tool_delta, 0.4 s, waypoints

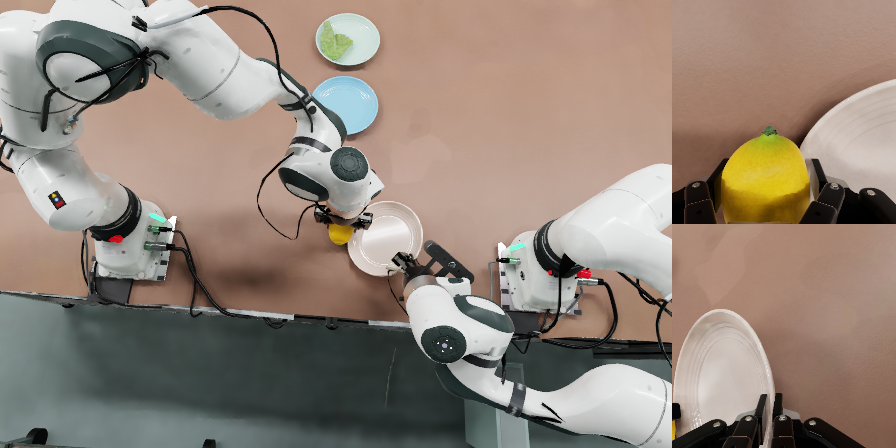R 191 956 222, 4 81 59, 77 35 -53, 10. L 23 1001 321, -1 100 -1, 99 1 -16, 68. Camera 1026, 1 95 31, 100 -1 0

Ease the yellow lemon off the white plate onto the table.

R513521501499499500491 L497461499499500491499
